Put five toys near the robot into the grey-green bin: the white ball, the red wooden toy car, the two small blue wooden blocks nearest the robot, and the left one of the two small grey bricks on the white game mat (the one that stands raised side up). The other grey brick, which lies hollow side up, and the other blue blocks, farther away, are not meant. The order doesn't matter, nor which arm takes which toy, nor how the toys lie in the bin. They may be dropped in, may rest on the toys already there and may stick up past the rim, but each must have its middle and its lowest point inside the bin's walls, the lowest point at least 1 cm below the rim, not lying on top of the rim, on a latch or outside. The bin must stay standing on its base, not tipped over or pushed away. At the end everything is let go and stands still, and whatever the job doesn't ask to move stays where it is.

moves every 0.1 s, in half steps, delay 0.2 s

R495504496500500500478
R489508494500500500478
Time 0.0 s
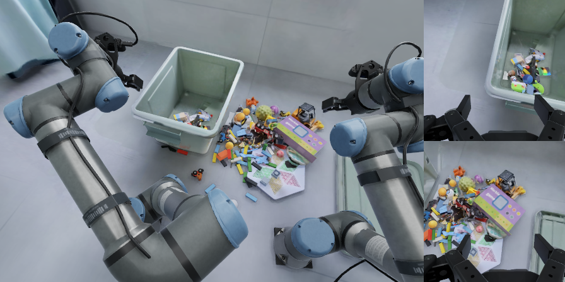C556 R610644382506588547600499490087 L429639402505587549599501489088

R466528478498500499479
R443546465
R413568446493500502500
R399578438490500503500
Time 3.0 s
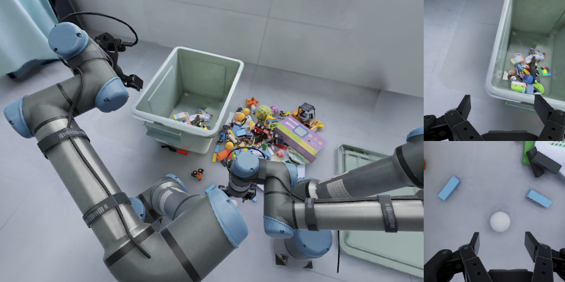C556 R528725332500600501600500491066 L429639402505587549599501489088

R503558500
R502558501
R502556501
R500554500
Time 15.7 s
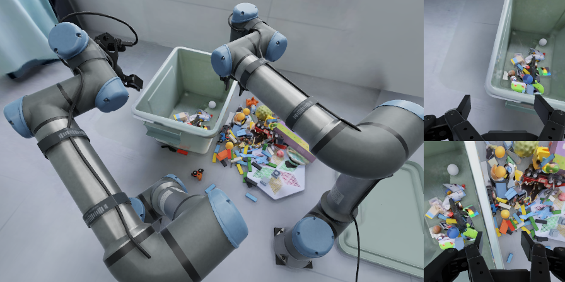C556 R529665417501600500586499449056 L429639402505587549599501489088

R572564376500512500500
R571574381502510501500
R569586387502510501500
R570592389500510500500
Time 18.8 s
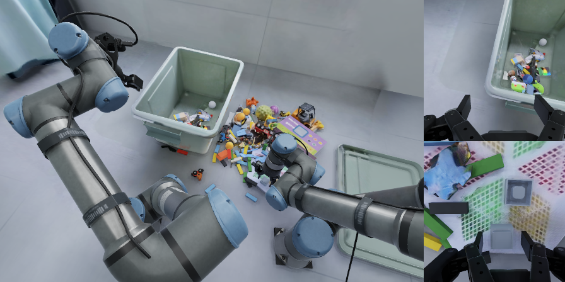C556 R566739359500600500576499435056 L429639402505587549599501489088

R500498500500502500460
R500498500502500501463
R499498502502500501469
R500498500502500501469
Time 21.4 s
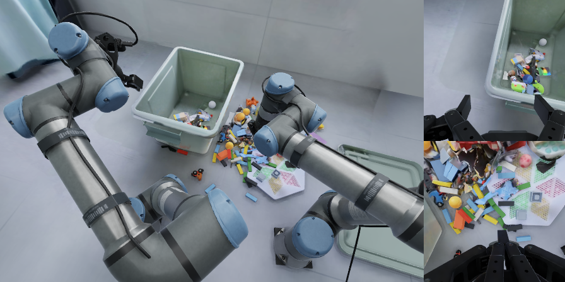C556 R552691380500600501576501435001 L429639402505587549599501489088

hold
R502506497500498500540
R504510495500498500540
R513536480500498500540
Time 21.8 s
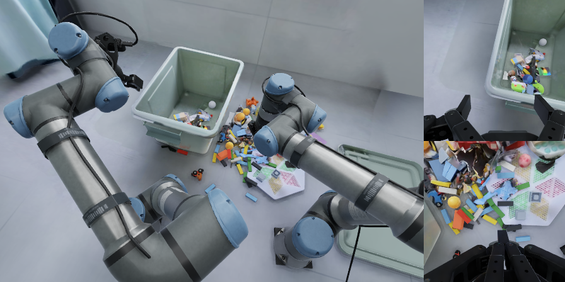C556 R552691380500600500576500435001 L429639402505587549599501489088

R522556469500500500540
R533588452498500499528
R538598446498500499515
R539604444
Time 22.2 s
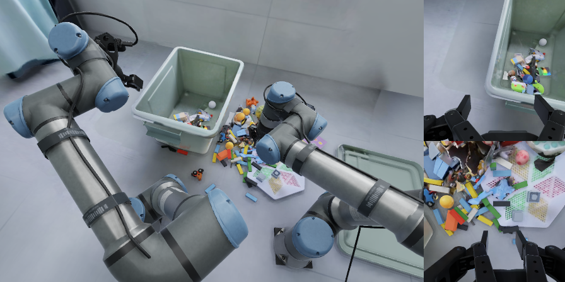C556 R555700375500600500576500435054 L429639402505587549599501489088

R537594447
R528574461
R522556469
R511530483
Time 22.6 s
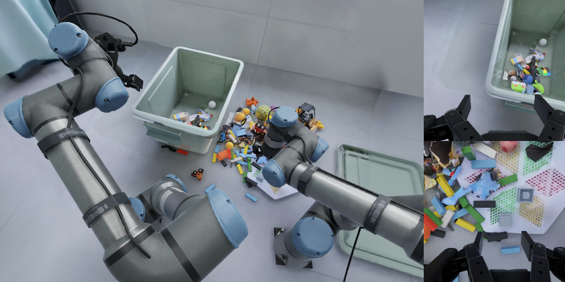C556 R562717365500600500576499435056 L429639402505587549599501489088

R506518489
R502506497
hold
hold
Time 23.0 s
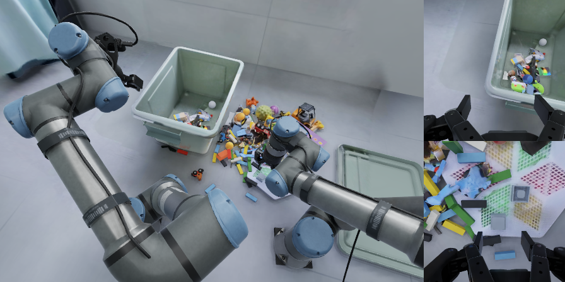C556 R563721363500600500576500435056 L429639402505587549599501489088

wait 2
R500506500
R497514500
R497538500
R497560500
R498572499
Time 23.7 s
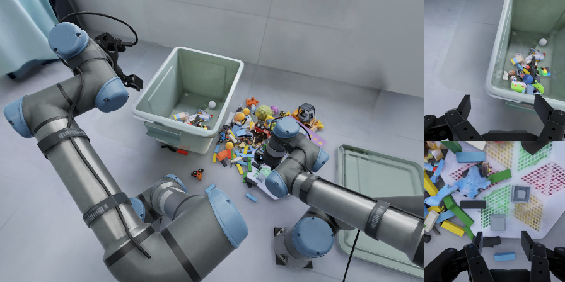C556 R563723363500600500576500435056 L429639402505587549599501489088

R498570499
R500554500
R500542500
R500522500
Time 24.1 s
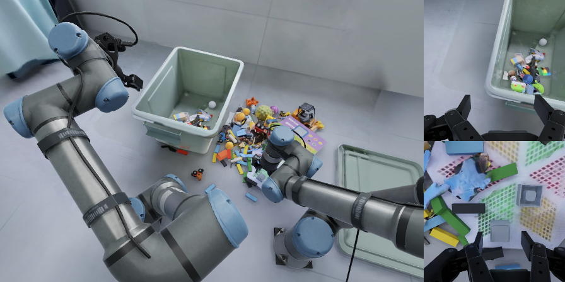C556 R563736363500600500576500435056 L429639402505587549599501489088

R500514500
R500502500500500500460
R500498500500502500460
R500498500500502500460
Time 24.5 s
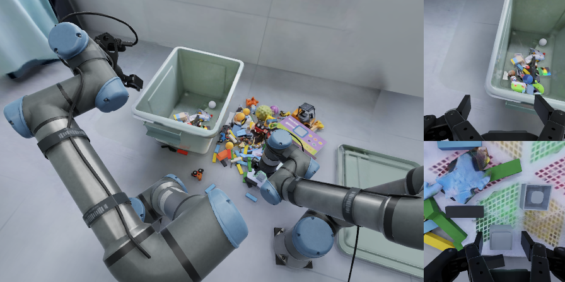C556 R563739363500600500576500435055 L429639402505587549599501489088

R500498500500500500463
R499500502500500500469
R500498500500500500469
R499494502500500500469
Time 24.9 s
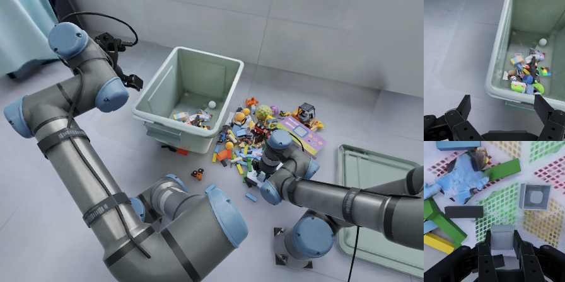C556 R563739363500600500576499435032 L429639402505587549599501489088

R500488500
R498458506
R495430509
R483390528
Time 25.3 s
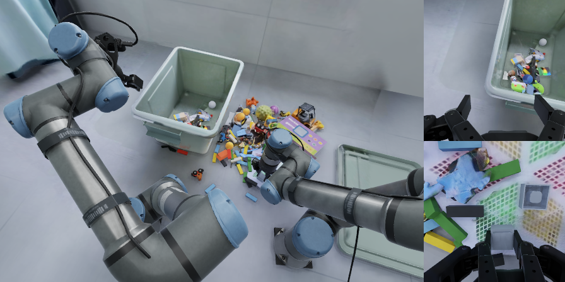C556 R563737363501600499576499435032 L429639402505587549599501489088

R475372541
R464360561
R459364567
R454370578
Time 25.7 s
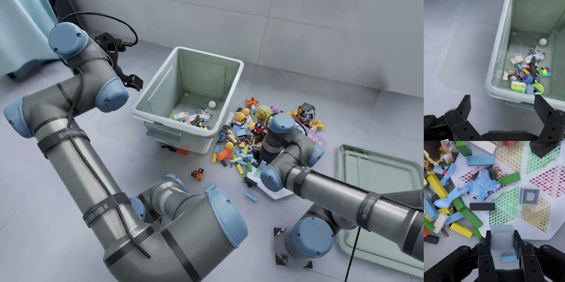C556 R559715370501600500576499435032 L429639402505587549599501489088

R450376583
R445382589
R442388592500498500490
R439394600
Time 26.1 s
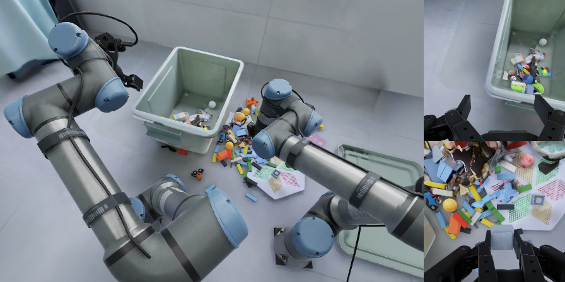C556 R550692385500600500576500435032 L429639402505587549599501489088

R438400604500496500490
R433412613
R433420618
R429436625498498499490
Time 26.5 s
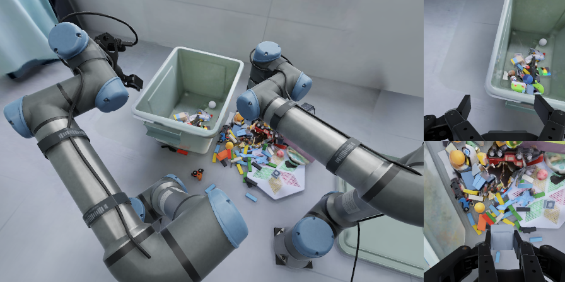C556 R541676401500600500577500436032 L429639402505587549599501489088

R429446628
R427472634
R428488639500498500490
R430518641
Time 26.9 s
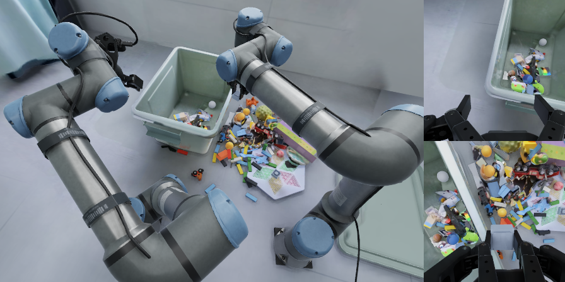C556 R528664423501600500578499437032 L429639402505587549599501489088

R434536639500496500490
R441566629
R445582625
R455600612
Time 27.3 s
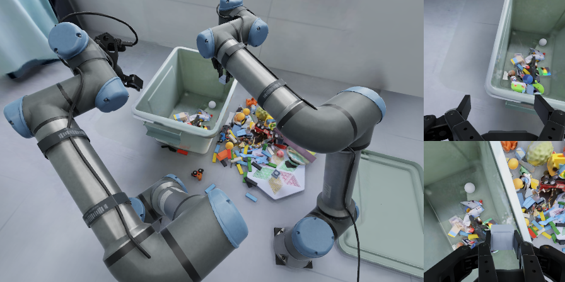C556 R514668451501600500579499439032 L429639402505587549599501489088

R457608606
R470600583
R476586565
R489552537
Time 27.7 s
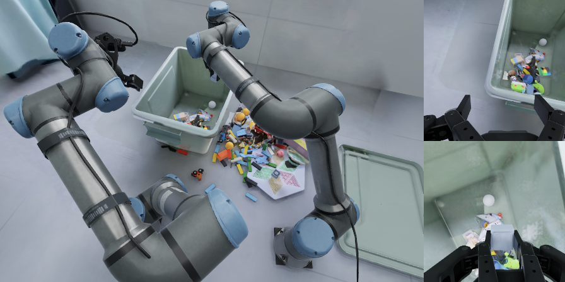C556 R507684468501600500579499439032 L429639402505587549599501489088

R491532521
R497510508
R498506503
hold
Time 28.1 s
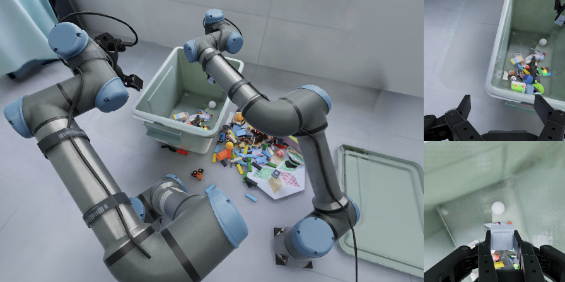C556 R505693475501600499579499439032 L429639402505587549599501489088

hold
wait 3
R500498497500498500540
R502494494500498500540
R504472475500498500540
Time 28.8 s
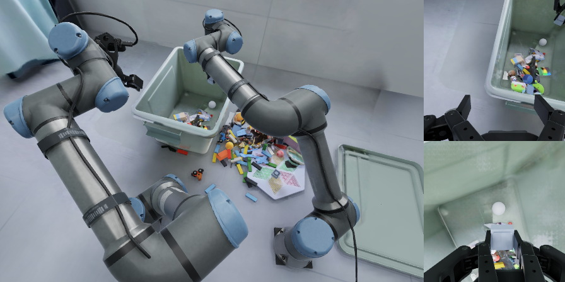C556 R505693475501600500579499439032 L429639402505587549599501489088

R505448458500500500534
R509418428500500500522
R515404410500500500509
R521396386
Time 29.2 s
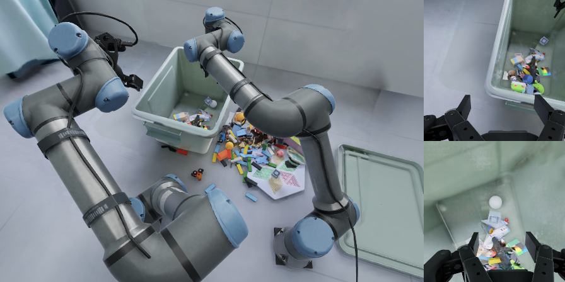C556 R505688470501600499580499439072 L429639402505587549599501489088

R526400377
R531416364
R536426360
R543448353502498501500
